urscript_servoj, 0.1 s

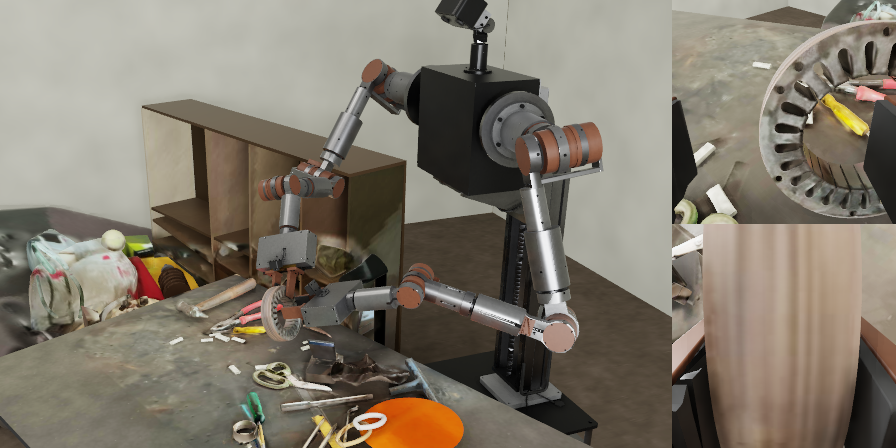R joints -53 97 64 -70 29 66 1, 507 98 128, 28 61 -74, 67 -68 -30, 29. L joints -80 -75 114 -118 -20 29 9, 512 212 144, 67 -68 -29, -71 -70 0, 55. Camera 947 1675 898, -32 -88 -34, -94 34 0
servoj([-0.9302, 1.6975, 1.1169, -1.2247, 0.5128, 1.1591, 0.0089]) # right
rq_move(151) # right
servoj([-1.4035, -1.3146, 1.9880, -2.0560, -0.3447, 0.5093, 0.1561]) # left
rq_move(59) # left

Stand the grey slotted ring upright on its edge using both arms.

servoj([-0.9186, 1.7217, 1.0495, -1.2402, 0.3808, 1.1664, 0.0598]) # right
rq_move(253) # right
servoj([-1.3769, -1.2961, 1.9713, -2.1234, -0.3331, 0.5564, 0.1378]) # left
rq_move(63) # left
